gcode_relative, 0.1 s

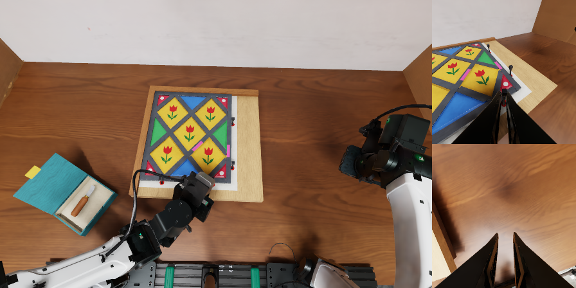R 271 -363 175, 38 -17 -91, -39 -92 0, 22. L 230 8 129, 76 -53 -38, -57 -82 1, 7. Camera 48 -1 751, 43 -1 -90, 1 -100 2

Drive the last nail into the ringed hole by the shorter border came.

T1 G91 G1 X0.0 Y0.0 Z0.0 A0.0 B0.0 C0.0 S22.9
T2 G91 G1 X-0.1 Y-0.1 Z-1.6 A0.2 B0.3 C-0.1 S1.2
